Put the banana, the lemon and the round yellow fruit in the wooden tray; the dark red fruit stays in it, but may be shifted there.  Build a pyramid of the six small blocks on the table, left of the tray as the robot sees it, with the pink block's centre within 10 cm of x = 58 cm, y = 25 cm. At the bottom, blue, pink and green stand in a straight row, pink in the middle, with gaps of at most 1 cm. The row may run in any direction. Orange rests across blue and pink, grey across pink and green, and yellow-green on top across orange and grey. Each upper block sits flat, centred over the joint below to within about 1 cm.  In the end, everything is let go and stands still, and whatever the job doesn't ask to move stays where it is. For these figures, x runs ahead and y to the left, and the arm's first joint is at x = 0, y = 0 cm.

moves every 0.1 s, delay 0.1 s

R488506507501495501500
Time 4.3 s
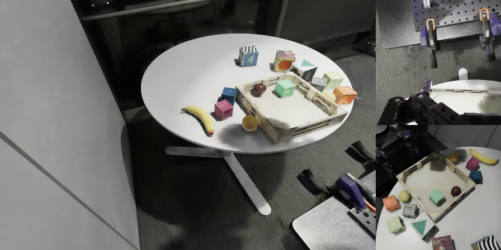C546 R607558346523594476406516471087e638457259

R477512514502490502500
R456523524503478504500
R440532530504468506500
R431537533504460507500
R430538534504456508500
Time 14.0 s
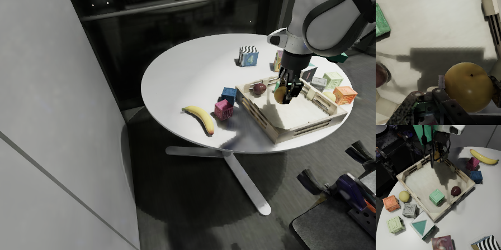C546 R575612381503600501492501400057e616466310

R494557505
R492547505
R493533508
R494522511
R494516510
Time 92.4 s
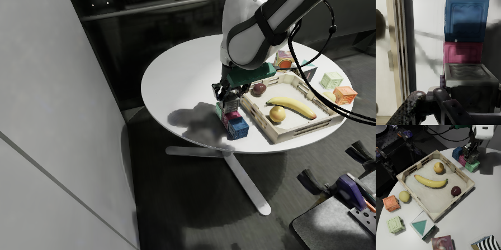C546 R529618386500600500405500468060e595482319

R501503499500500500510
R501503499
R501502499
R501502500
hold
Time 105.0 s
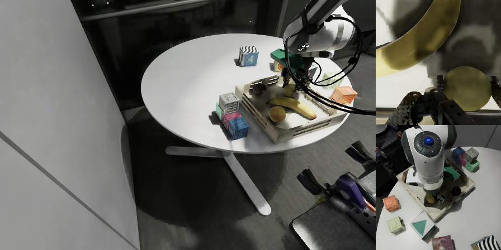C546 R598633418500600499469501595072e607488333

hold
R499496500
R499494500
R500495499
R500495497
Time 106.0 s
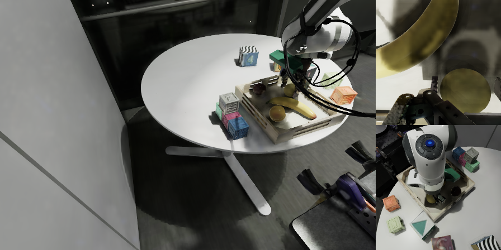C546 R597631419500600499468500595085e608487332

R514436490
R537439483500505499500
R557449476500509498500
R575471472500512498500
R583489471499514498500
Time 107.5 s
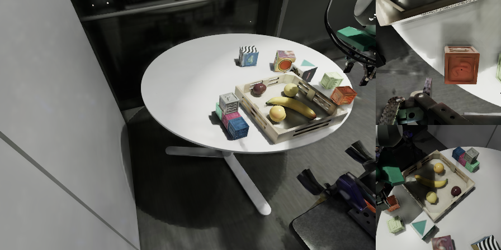C546 R645614406501600497496503600087e625471322

R498499498
R498499498
hold
hold
hold
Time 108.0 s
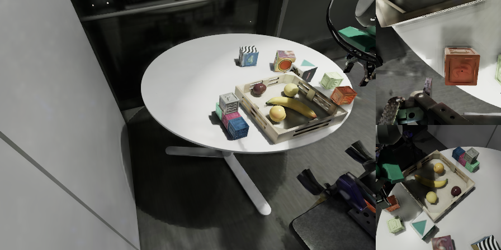C546 R645613405500600500495500600087e625471321

hold
R501501501
R501501501
R501501501
R501501501
R501501501
R501501501
R501501501
R501501501
R501501501
R501501501
R501501501
R501501501
R501501501
R501511505
R501521508
R502536509
R503548510
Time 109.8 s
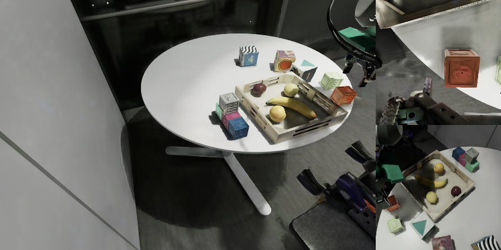C546 R644616406499600500495500600087e625473323

R503548508
R503544506
R501532503
R500522500
R499511501
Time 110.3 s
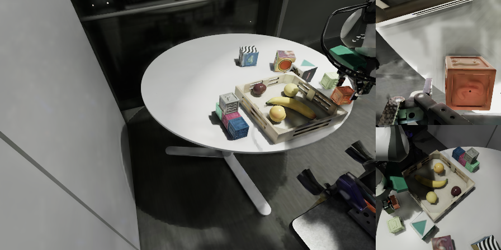C546 R645631405500600499495501600087e624480331

R499504502
R500501503
R500500503
R500500503
R499500503
R499501502
hold
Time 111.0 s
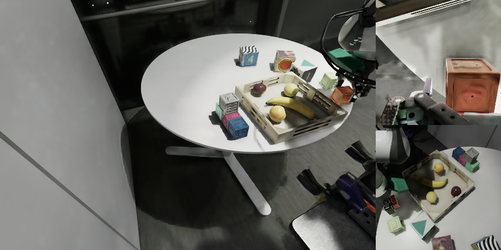C546 R645632406500600500495500600087e624481332

hold
hold
hold
R501501500500501500460
R501501500500501500460
R500500500500501500460
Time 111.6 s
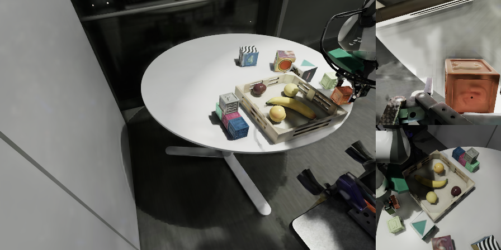C546 R645632406500600500496500600070e624481333

R500500500500500500460
R500500500500500500460
R500500500500500500460
R500500500500500500460
R500500500500500500460
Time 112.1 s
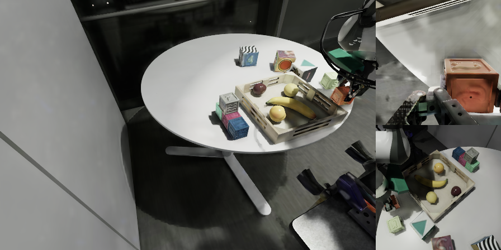C546 R645632406500600500496500600054e623480332

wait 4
R500487497
R499473493
R489450490500498500490
R479429486499496500490
R455427476498487500490
R435434467498480500490
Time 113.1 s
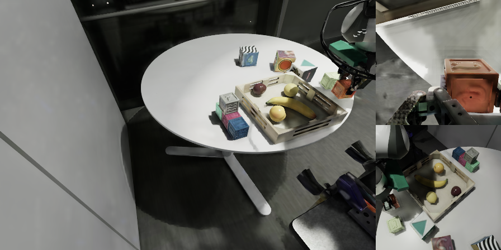C546 R641620408500600501490499600054e623476326

R421453458498472500490
R418469454498468499490
R419480453498463499490
R421484455499460499490
R423484458499457499490
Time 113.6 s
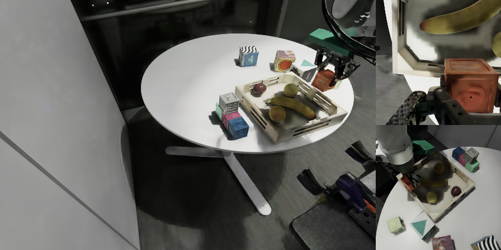C546 R608608398499600500451499587054e619466311

R425483460500455498490
R425481461500454498490
R426481461500454498490
R426481462499454498490
R427481464499454498490
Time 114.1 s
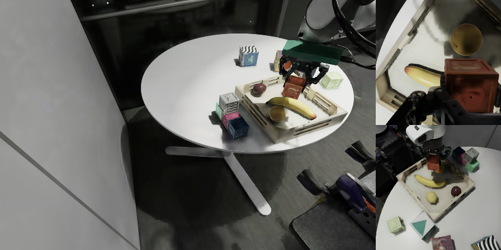C546 R576605385498600500412498547054e614464305

R427481467500456498490
R427482470500457497490
R425490474501460497490
R422499478501462496490
R436521487501469496490
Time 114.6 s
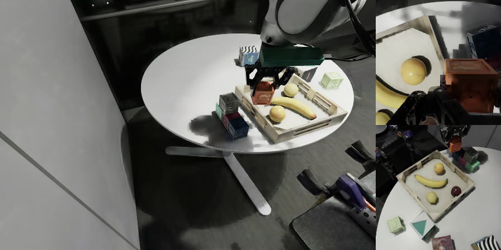C546 R545599373496600500400496495054e608466303

R450540494500475496490
R474548502500483495490
R490547509501488496490
R500535511502492497490
R503521510502494497490
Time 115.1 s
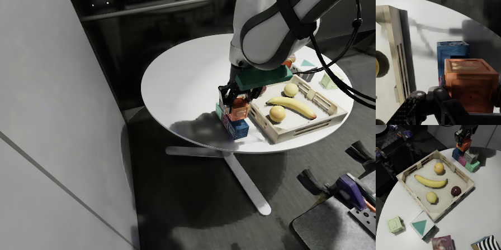C546 R532614370498600498404498473054e598473309

R505510510502495497490
R506504511502495498490
R506501510502496498490
R506500508502497498490
R505500505502498498490
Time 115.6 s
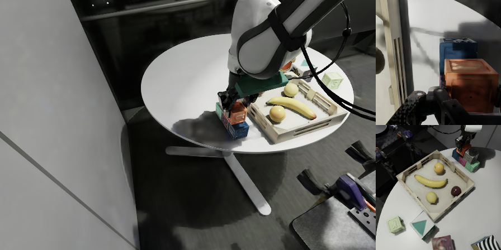C546 R532617373498600498405498470054e596476311

R504500504502498498490
R503500503502498498490
R503500503502499498490
R502500502
R502500502
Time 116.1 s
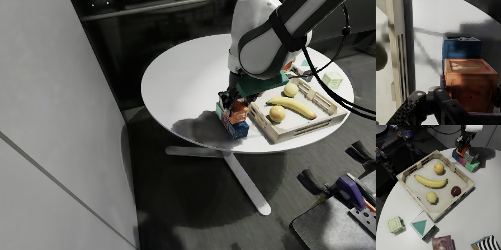C546 R533617373500600499405499468054e596476312

hold
hold
hold
hold
hold
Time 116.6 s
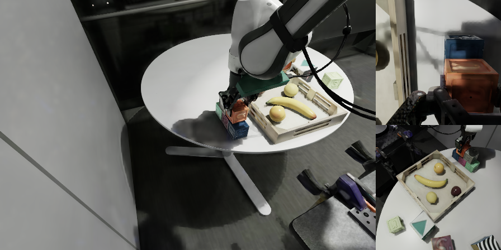C546 R533617374500600500405500469054e596476312

hold
R499502499
R498505499
R498504499500500500516
R498504500500500500516
R498502500500500500516
R498500500500500500511
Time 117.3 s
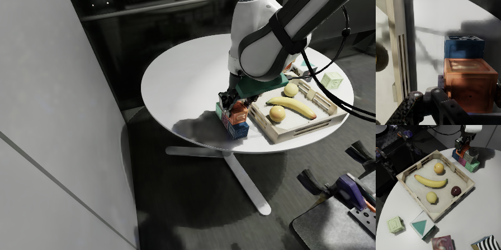C546 R533618374500600500405500469070e596476312

hold
hold
hold
hold
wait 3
R502488499500500500515
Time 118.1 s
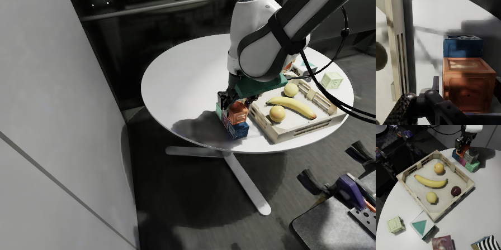C546 R533618374500600500405500469070e596476312

R503476498500500500515
R509455500500500500513
R517436502499501500500
R539438511499502499500
R559448520499503500500
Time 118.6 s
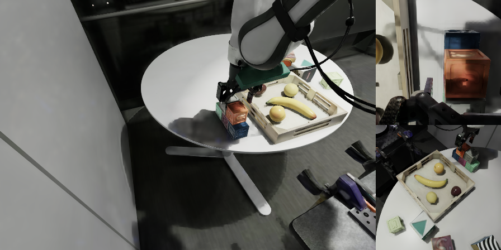C546 R534607377501600501404501471085e600473310

R575471528499503500500
R582491532498503500500
R583504530498503501500
R580509528498503501500
R576509527499504502500
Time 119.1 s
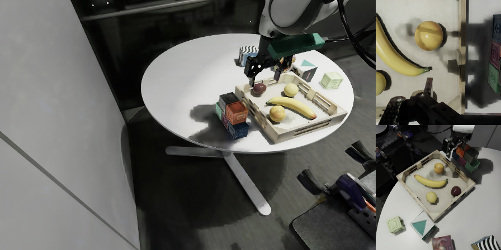C546 R563601392503600501403503477085e610468309

R573509527499504503500
R572510528499505504500
R571511529499505504500
R572513531499505504500
R571514532499505503500
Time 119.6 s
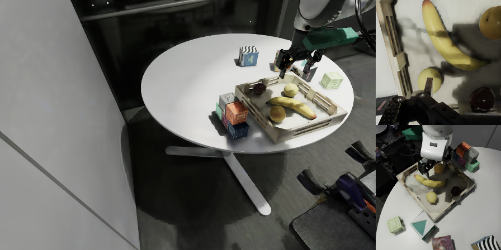C546 R593604405503600500401503484085e616469315

R569514535499505503500
R568514538500504503500
R568514540500504503500
R568514540500504503500
R569515540500504504500
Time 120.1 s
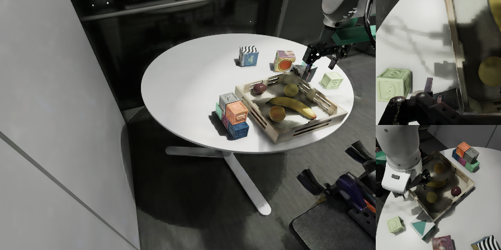C546 R622609418504600500400504491085e623473324

R569515540499504504500
R562514535499503504500
R556512531499502504500
R533509520499501504500
R513505511499500504500
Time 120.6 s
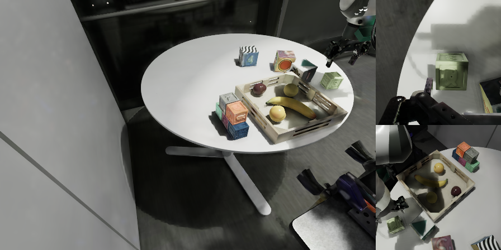C546 R647613430504600501400504497085e629480333

R499502504499499504500
R492500501499499504500
R492499499499499504500
R493499498499499504500
R495499498499499503500
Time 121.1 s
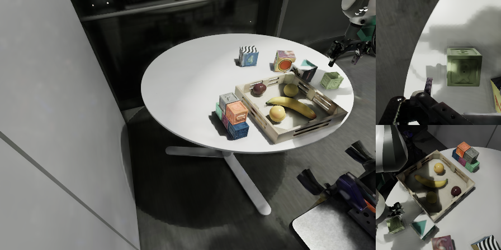C546 R648614432502600500400502497085e630482335

R497499499
R498500499
hold
hold
hold
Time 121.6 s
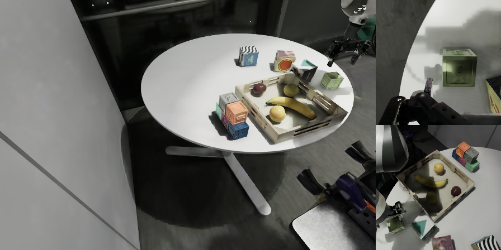C546 R647614432501600500400501496085e630482335

hold
hold
hold
hold
hold
hold
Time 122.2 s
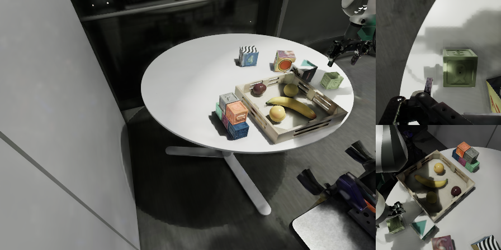C546 R647614432500600500400500496085e631483336

hold
R501509504500499500500
R502519508
R503534509
R503546511
R503548510
R502545508
R501533504
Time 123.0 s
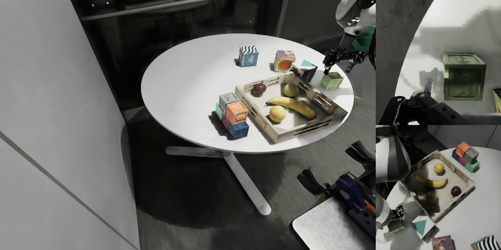C546 R647627431500600498400500495085e631489340

R500522502
R500511503
R500504504
R501501504
R501501504
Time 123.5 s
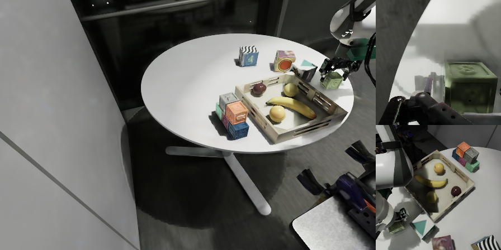C546 R647632431500600498400500495085e631492343

R501501504
R501501503
R501501501
R500502500
R500502499
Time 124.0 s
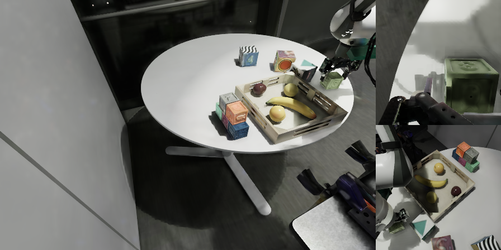C546 R647632432500600500400500495085e631493343

hold
hold
hold
hold
hold
R500499500500499500460
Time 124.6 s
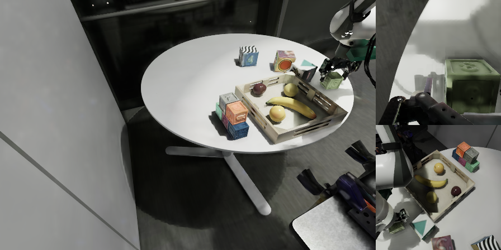C546 R647632432500600500400500495085e631493343

R500499500500499500460
R500499500500499500460
R500499500500500500460
R500499499500500500460
R500499499500500500460
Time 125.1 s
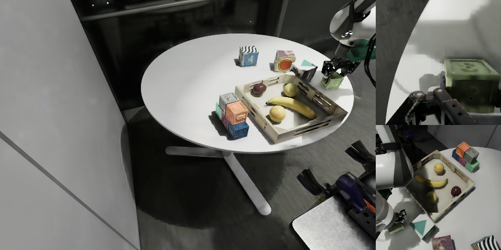C546 R647632432500600500400500495054e631492342

R500499499500500500460
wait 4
R500486496
R499473492
R499448492
R499425492
R485416484
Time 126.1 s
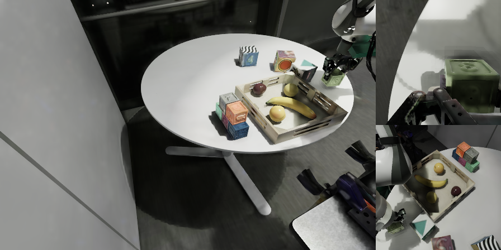C546 R647624433499600501400499495054e631487338

R472415477498498499490
R451435467498497497490
R436456460497497496490
R427476456497497496490
R425488455498496496490
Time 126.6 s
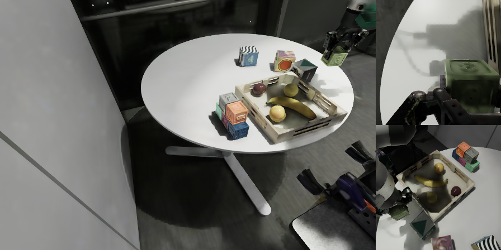C546 R627600426497600501401497490054e627473325

R427493456498496496490
R429492459499496496490
R430491461500496496490
R430489462501496497490
R430489463502495497490
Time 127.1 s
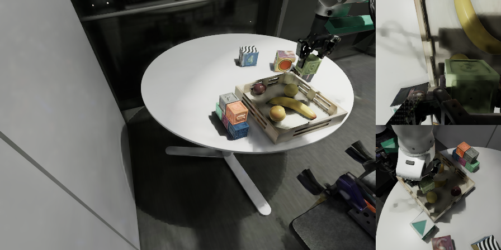C546 R596599410498600498401497483054e620468316

R429489463502495497490
R430489464502495497490
R429489465502496497490
R429489466502496497490
R429490467502496497490
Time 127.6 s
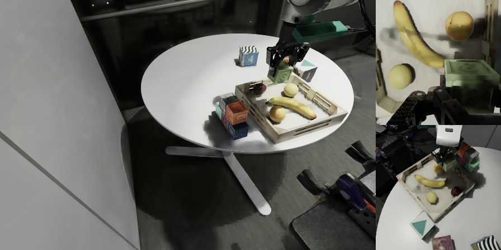C546 R566597396497600498403497475054e614466309

R428491469502496496490
R427491472502496496490
R431497478501497496490
R435505484501498496490
R452517494501499496490
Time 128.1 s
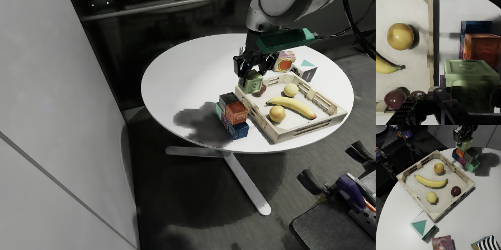C546 R538594381497600499405496468054e607467306

R467526502501500496490
R484527508501501496490
R493523511501501496490
R499518511502502497490
R501514510502502497490
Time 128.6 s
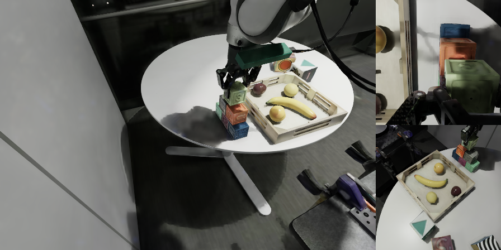C546 R530602378498600497406497467054e601471309

R501508510503502497490
R502505510503502497490
R501503510503501497490
R501502510502501497490
R501502510502501497490
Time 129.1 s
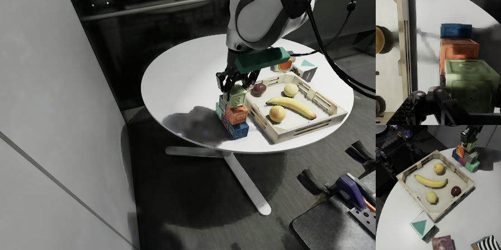C546 R530604378498600498406497467054e600472310

R501502510502501497490
R501502509502502498490
R500502507
R500501504
hold
